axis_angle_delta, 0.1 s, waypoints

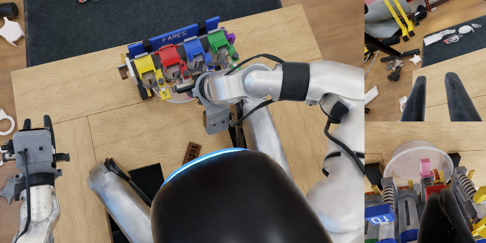R 307 -66 345, 40 20 -90, 3 97 23, 0. L 329 244 425, 96 -10 -26, -20 -90 -40, 21. Camera 118 34 942, 21 -9 -97, -38 -92 0

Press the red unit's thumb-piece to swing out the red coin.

right position: -0.4 -0.3 -0.9; rotation: -0.87 0.30 0.38 1.0
left position: 0.0 0.0 0.0; rotation: 0.20 0.49 -0.85 0.6; gripper: 2.1
